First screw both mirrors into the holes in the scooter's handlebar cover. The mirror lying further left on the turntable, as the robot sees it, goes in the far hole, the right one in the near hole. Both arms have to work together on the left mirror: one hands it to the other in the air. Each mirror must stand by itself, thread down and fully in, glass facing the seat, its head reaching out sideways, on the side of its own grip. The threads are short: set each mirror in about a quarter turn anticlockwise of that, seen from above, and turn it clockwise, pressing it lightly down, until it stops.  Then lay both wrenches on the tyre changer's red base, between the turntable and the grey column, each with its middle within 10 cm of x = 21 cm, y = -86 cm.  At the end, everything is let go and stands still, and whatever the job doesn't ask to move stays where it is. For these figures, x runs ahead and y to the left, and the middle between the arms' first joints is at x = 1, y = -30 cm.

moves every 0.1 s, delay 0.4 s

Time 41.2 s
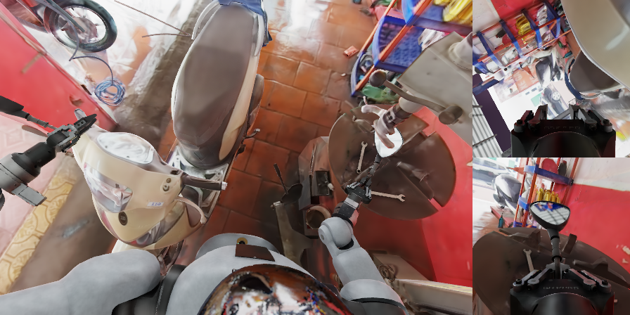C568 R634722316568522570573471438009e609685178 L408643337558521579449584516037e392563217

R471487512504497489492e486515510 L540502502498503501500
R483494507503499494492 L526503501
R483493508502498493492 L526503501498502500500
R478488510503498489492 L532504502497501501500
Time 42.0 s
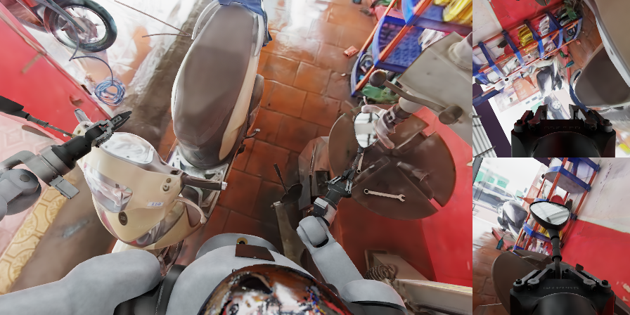C568 R616714323566500575568457441009e603693184 L431644339561524575448584515037e394561218

R471489512503497489492 L540505500496503501500
R482493508502498493492 L527504499497502500500
R482492508503498493492 L527504499497502501500
R476488510504498490492e487509509 L531506500496501502500
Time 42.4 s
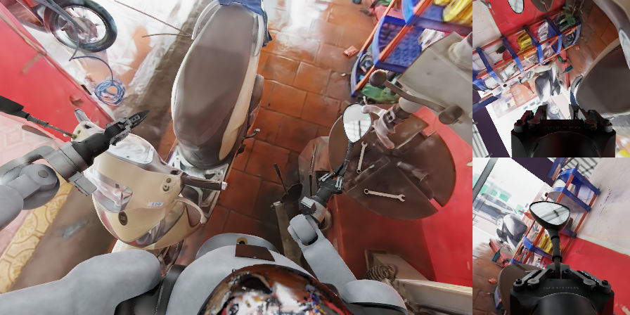C568 R605710327561487578563449442009e599697189 L444645340563528573447584514037e396559219

R470487513503497489492e484511511 L541506498496502502500
R483494508501498494492 L527505498497502501500
R483492508502498493492 L527505497496502501500
R476488511503498489492 L531506498495501503500
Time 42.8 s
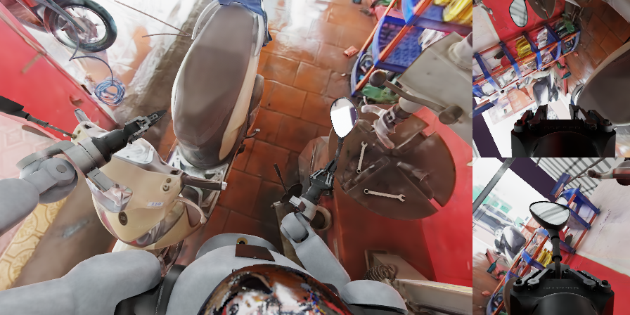C568 R598707330557478579559445442009e596700192 L454646341563531571446583511037e396558221

R470486513504497488492 L540506496494502504500
R482492508503498493492e489506506 L526505497496501502500
R482492509502498493492e488506506 L526505496496501503500
R477490510503498491492 L531507497493500504500
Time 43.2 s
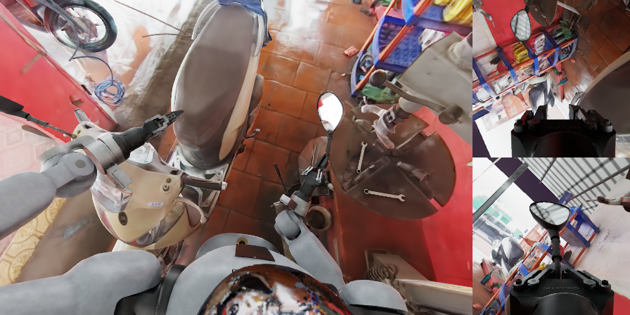C568 R589703334551469580554439442009e592702196 L465648341563536568444583508037e396557225

R471487513503497489492 L540507494492501505500
R482491508502498493492 L526505496495501503500
R482491507503498493492 L526506495495500504500
R475488508504497490492 L531508496492498505500
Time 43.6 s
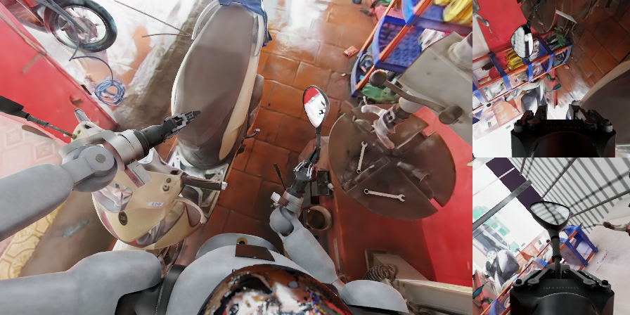C568 R578698338542459581547434441009e589705201 L479649340562545565440580501037e399555230

R470485510504496489492 L540507493491500506500
R482490506502498493492 L525505496495501504500
R482489504502498493492e497502505 L524503497495500505500
R476486503504497490492e497502507 L530507496491498506500
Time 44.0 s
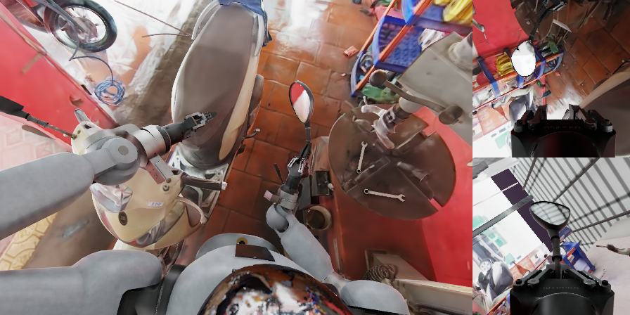C568 R570695341535452580542431441009e588706205 L488651340558552562437577494037e404551235

R473483504505497489492 L539505495491499507500
R484489503503498493492 L525504498494500505500
R483488501503497494492 L525504498494500505500
R477485499504496491492 L530507497491498506500
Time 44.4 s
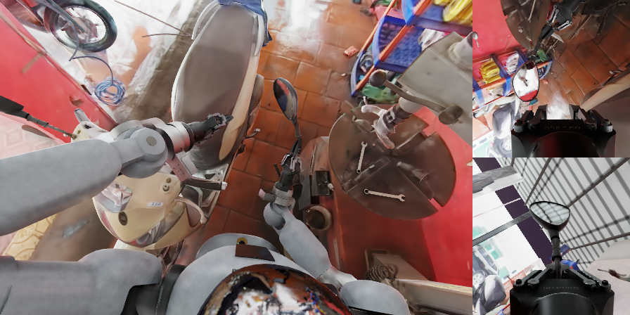C568 R560691343525445580535428440009e588707209 L500653338553563557432572485037e413546241

R475482499504496490492 L535505497492500506500
R484487499503498493492 L526503499495500504500e512501523
R487487497503498495492e499500499 L519508502496500502500e502506528
R487488496503497494492e499500497 L516512503497500501500
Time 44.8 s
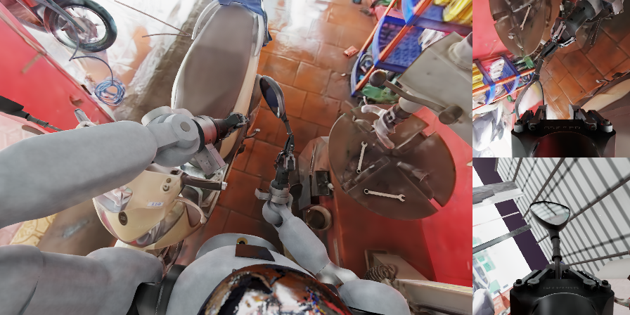C568 R551686344515439578529427438009e589707212 L510655336547573550427564476037e425542247

R489488496503498496492 L513512503498499501500
R492490497502499497492 L511510502498500501500e501507522
R493492498502499497492 L509509501e495509523
R493492498502498497492 L508507501498500500500
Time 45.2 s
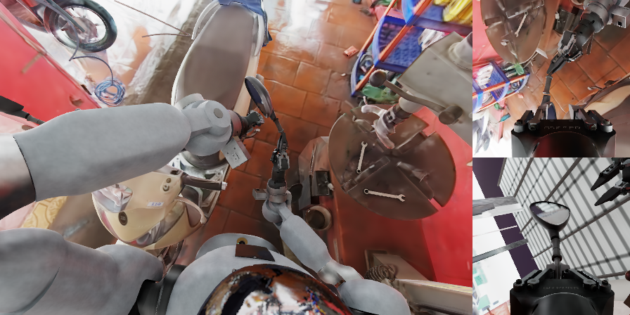C568 R543681343504435576523427436009e591707214 L520657337542579545424558471037e432542256

R494493498502499497492 L507507500
R495493498502499497492e496501496 L507507501498499501500e499507517
R495493498502499498492e495502495 L507508501e497509519
R498494498 L507506501
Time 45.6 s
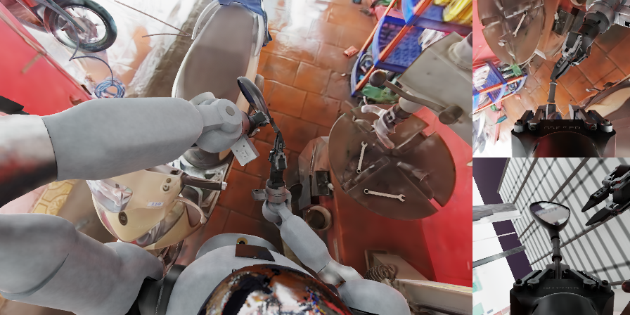C568 R540678342500433575521427435009e591707214 L523660337541580544423556470037e433543262

R498496499 L504504499
R499497499 L502503499
R500498499 L502503499
R500498499 L501503499
